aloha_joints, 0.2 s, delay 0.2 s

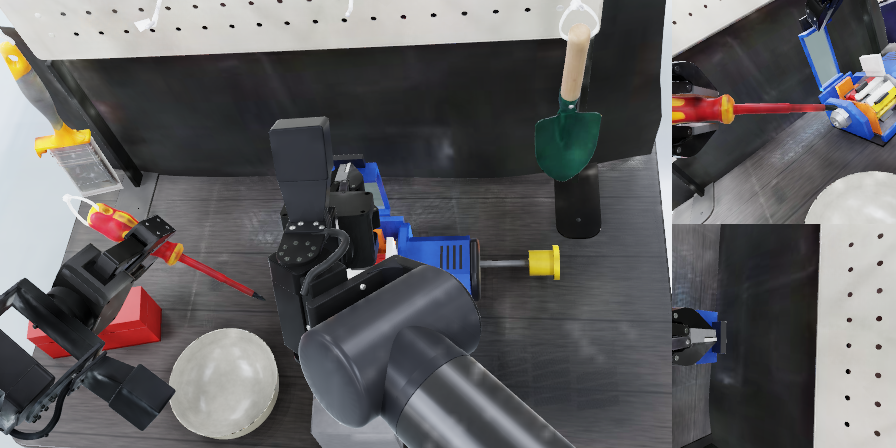R joints -33 -16 58 -79 -57 17 -48, 592 -25 194, 87 5 -50, 5 -100 0, 0. L joints -44 51 -93 -102 -52 38 -11, 526 173 185, 86 -27 -44, -23 57 -79, 24. Camera 154 -200 856, 49 23 -84, 12 -97 -19
[-0.775, 0.897, -1.630, -1.784, -0.911, 0.658, -0.190, 0.23, -0.577, -0.282, 1.004, -1.383, -1.002, 0.292, -0.836, 0.00]

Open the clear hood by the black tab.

[-0.816, 1.016, -1.696, -1.837, -1.101, 0.587, -0.090, 0.00, -0.584, -0.279, 0.996, -1.371, -1.022, 0.316, -0.842, 0.28]
